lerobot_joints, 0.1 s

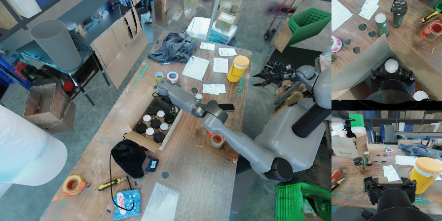R joints 42 -55 -65 125 55 -32 -51, 302 -446 230, 76 31 -56, 40 -92 3, 89. L joints 135 87 -51 -28 -77 -26 83, 650 132 164, -13 -22 -97, -86 51 0, 72. Camera 295 640 1186, 33 -39 -86, -77 -64 0
{"right_j1.pos": 42.3, "right_j2.pos": -54.7, "right_j3.pos": -64.6, "right_j4.pos": 124.7, "right_j5.pos": 55.2, "right_j6.pos": -31.7, "right_j7.pos": -50.9, "right_grip.pos": 100, "left_j1.pos": 134.8, "left_j2.pos": 86.9, "left_j3.pos": -51.1, "left_j4.pos": -28.3, "left_j5.pos": -76.6, "left_j6.pos": -26.3, "left_j7.pos": 83.2, "left_grip.pos": 80}

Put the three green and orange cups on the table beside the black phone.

{"right_j1.pos": 42.3, "right_j2.pos": -54.7, "right_j3.pos": -64.6, "right_j4.pos": 124.7, "right_j5.pos": 55.2, "right_j6.pos": -31.7, "right_j7.pos": -50.9, "right_grip.pos": 100, "left_j1.pos": 134.8, "left_j2.pos": 86.9, "left_j3.pos": -51.1, "left_j4.pos": -28.6, "left_j5.pos": -76.5, "left_j6.pos": -26.1, "left_j7.pos": 82.9, "left_grip.pos": 81}
